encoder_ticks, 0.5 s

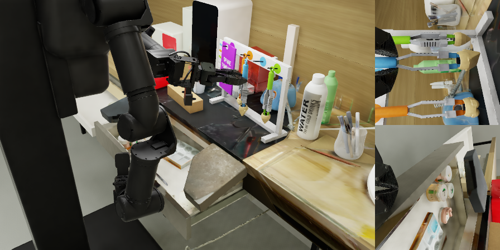R joints -2 -32 104 -40 -13 -66 -34, 53 -89 -117, 50 78 -38, 84 -54 0, 0. L joints -56 8 -97 -94 -121 1 -62, 468 -231 213, 86 -48 -19, 49 87 3, 18. Camera -380 -1075 737, 49 70 -52, 81 -58 -1
2023,1687,3231,1594,1901,1303,1667,0,1412,2143,945,973,669,2060,1346,18

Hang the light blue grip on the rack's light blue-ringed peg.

2023,1687,3231,1594,1901,1303,1667,0,1404,2125,955,1007,677,2042,1361,0
